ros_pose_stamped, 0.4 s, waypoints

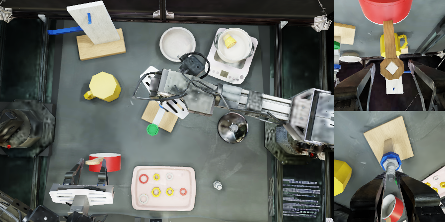R 93 -16 186, 0 0 -100, -70 -72 0, 14. L -91 182 190, 65 2 -76, -1 100 2, 54. Camera 3 -17 860, 9 -1 -100, 3 -100 1
right_pose: {position: {x: 0.0929, y: -0.0159, z: 0.1863}, orientation: {x: 0.927, y: -0.376, z: 0.001, w: 0.001}}
right_gripper: {position: 0.0136}
left_pose: {position: {x: -0.0914, y: 0.1817, z: 0.1900}, orientation: {x: 0.000, y: 0.938, z: 0.008, w: 0.347}}
left_gripper: {position: 0.0540}

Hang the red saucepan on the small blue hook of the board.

right_pose: {position: {x: 0.0901, y: -0.0140, z: 0.1865}, orientation: {x: 0.926, y: -0.378, z: 0.001, w: -0.001}}
right_gripper: {position: 0.0000}
left_pose: {position: {x: -0.0916, y: 0.1816, z: 0.1901}, orientation: {x: 0.000, y: 0.938, z: 0.008, w: 0.347}}
left_gripper: {position: 0.0000}
